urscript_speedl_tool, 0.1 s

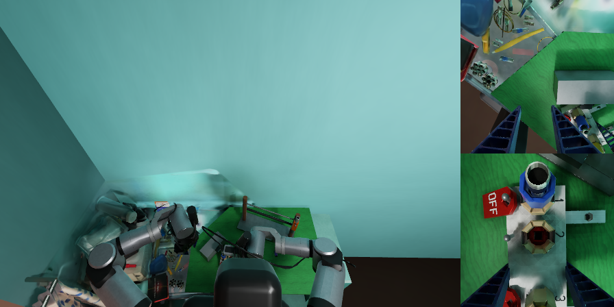R 18 1180 400, -34 94 5, 16 0 99, 64. L -206 1045 409, -3 100 2, 65 0 76, 39. Camera 1267, -1 71 71, 100 2 0

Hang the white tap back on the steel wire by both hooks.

speedl(in_tool([0.059, 0.014, -0.152, -0.05, 0.04, -0.02]), a=5) # right
rq_move(198) # right
speedl(in_tool([0.000, 0.000, 0.000, 0.00, 0.00, 0.00]), a=5) # left
rq_move(157) # left
